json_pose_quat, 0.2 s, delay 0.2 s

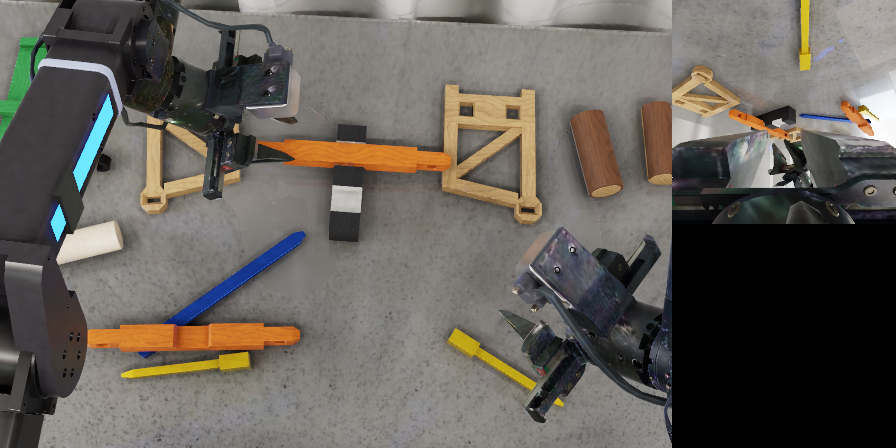R 358 -153 123, 44 57 -69, -78 62 1, 33. L 540 63 62, 1 -72 -69, 100 -5 7, 37. Camera 163 2 834, 35 1 -94, 2 -100 0
{"right": {"position": [0.358, -0.153, 0.123], "rotation": [0.350, -0.399, 0.830, 0.175], "gripper": 0.033}, "left": {"position": [0.540, 0.063, 0.062], "rotation": [0.293, 0.678, 0.622, -0.260], "gripper": 0.037}}

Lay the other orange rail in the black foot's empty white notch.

{"right": {"rotation": [0.349, -0.398, 0.830, 0.174], "gripper": 0.034}, "left": {"position": [0.511, 0.084, 0.062], "rotation": [0.297, 0.669, 0.628, -0.264], "gripper": 0.042}}
